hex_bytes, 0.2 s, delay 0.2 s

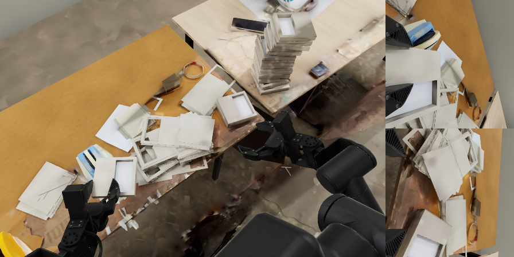R 181 864 449, -64 59 50, 63 2 78, 103. L -259 805 261, -3 56 83, 100 -1 5, 59. Camera 948, 0 88 48, 100 0 0

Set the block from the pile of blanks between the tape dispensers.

84A9B886C65F82D91CA596FD6046D696D805723D3A
